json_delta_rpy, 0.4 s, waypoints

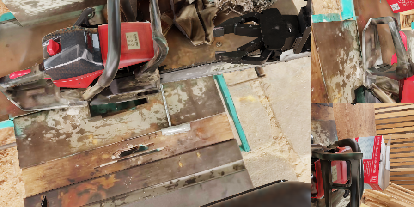R 414 -149 265, 24 93 -26, 97 -26 -2, 45. L 253 336 109, 78 -20 -59, -25 -97 0, 107. Camera 183 50 758, 28 -8 -96, -27 -96 0

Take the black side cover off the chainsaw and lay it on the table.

{"right": {"position": {"x": 25.6, "y": 78.7, "z": -1.8}, "rotation": {"roll": 0.1, "pitch": 0.2, "yaw": 9.2}}}
